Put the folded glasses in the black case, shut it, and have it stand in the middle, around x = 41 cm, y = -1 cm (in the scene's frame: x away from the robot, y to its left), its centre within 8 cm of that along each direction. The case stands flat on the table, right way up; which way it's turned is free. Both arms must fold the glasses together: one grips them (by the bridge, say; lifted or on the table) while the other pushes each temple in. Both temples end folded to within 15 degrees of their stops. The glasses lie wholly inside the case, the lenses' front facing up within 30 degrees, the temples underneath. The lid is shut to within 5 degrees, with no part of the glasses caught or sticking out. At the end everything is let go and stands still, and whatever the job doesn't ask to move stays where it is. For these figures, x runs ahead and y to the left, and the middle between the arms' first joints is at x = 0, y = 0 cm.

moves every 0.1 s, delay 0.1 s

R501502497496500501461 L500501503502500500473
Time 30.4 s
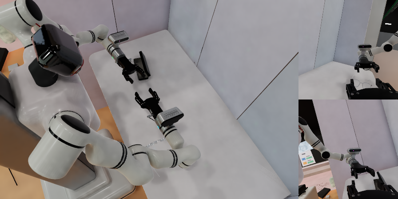C559 R489679369451504587585525546064e487649286 L484681388560510421423479440064e406648418

R502504494491500502461 L500502506504500500474
R503508490486501503473 L499505512507499499483
R504510487483502503492 L499506515509499499500
R505510486482503503500 L499507518511500500500
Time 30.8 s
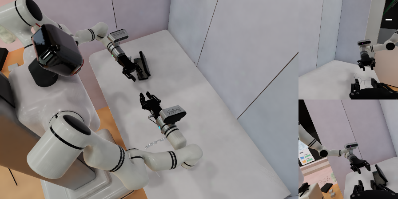C559 R491681366452518586584537539026e484650283 L484682392560516422423486438038e405647419

R505510486482503503500 L499507519512500500500
R505511486482503503500 L499508520512500499500
R506511486481504502500e500498482 L498508520512500499500
R505510485481505502500e501497481 L498508520512501500500
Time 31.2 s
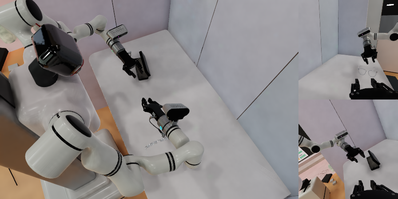C559 R493685360454539580583551523026e481651278 L484685399560529426423497436038e403646422

R507509484483506502500 L499507521512501500500
R507510485482506502500 L499507521512501499500
R506510485482506502500 L500506520512501499500
R506510485483506501500 L499507519512502500500
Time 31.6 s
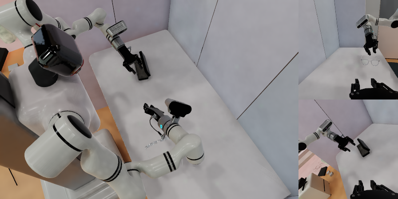C559 R495688355459555573582557503026e482650274 L483687407560539430422507438038e403644425

R506510485482507500500 L499507520513502500500
R506509486482508500500 L499507520513502500500
R506509486483508500500 L499507520512502500500
R506509485483508499500e508495496 L499507520512503500500
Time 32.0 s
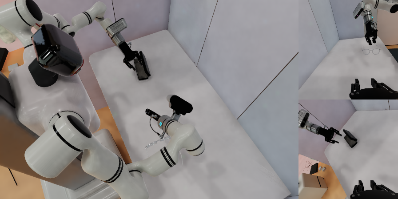C559 R498692349466573559579556475026e484649272 L483691415558552437420519443038e402641428

R506508485483509499500e509494497 L500506521512503500500
R507508485484510498500 L500506521512503501500
R507508486484509498500 L500506520512503501500
R507508486484510498500 L500506520512504500500
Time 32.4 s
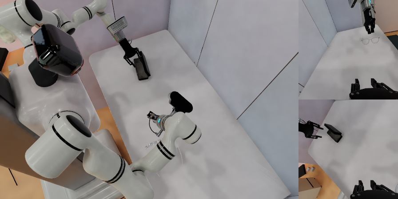C559 R500696342474586544573547451026e487647273 L483693423555562444418527450038e403638431

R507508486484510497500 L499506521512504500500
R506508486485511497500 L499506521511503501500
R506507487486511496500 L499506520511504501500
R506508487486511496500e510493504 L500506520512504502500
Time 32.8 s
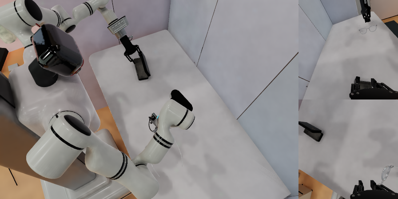C559 R503699336484595527564531430026e490646276 L482696431551571451415534460038e404635434

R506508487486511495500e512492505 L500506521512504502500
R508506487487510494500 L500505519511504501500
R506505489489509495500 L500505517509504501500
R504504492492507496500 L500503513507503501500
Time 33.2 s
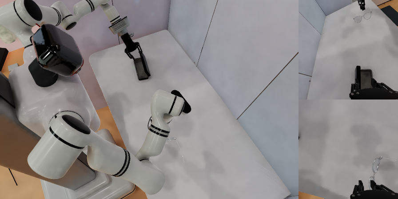C559 R505702331493599511553512416026e493644279 L482698439547579460412538471038e405633436

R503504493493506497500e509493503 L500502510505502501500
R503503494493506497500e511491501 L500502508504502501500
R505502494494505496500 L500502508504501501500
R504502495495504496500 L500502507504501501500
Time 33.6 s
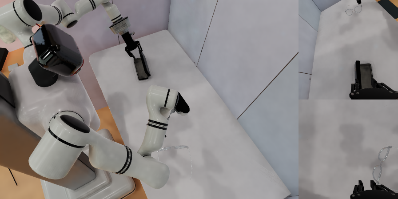C559 R506704328499600501545502411026e495643280 L482699442545582464411538475038e407631437

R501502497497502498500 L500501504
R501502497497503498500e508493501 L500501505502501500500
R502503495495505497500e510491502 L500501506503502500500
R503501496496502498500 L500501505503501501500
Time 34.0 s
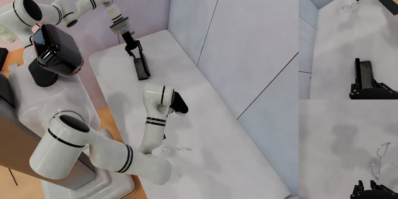C559 R507705326502600495539495408026e496641281 L481700444544583466410538478038e407631437

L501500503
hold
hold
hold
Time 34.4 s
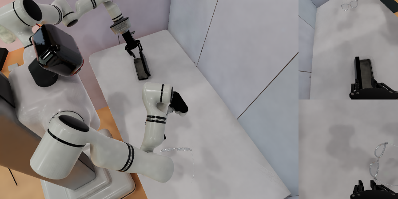C559 R507705326503600494539493408026e498640282 L482700445543584467410538479038e407630437

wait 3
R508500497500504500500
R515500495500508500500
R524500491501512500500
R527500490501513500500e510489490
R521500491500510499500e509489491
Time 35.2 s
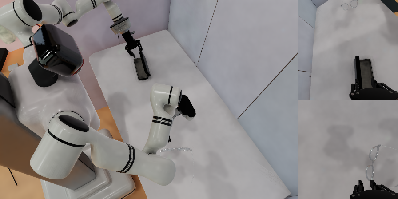C559 R515705322501600494525494403026e499638280 L482700445543584467410538479038e407630437

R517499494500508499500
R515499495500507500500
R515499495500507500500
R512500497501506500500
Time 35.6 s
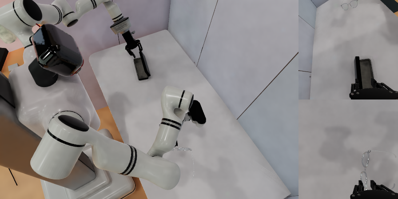C559 R522705319501600493514493401025e502636278 L482700445543584467410538479038e407630437

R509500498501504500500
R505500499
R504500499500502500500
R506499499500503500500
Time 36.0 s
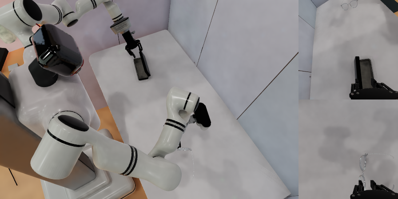C559 R524705318500600493509493401025e502634277 L482700445543584467410538479038e407630437

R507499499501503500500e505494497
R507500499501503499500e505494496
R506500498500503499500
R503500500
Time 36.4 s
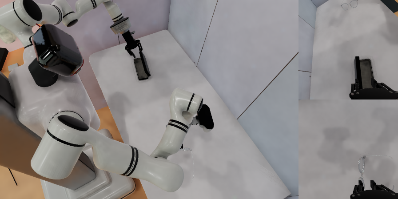C559 R527705317500600493505493400025e503633277 L482700445543584467410538479038e407630437

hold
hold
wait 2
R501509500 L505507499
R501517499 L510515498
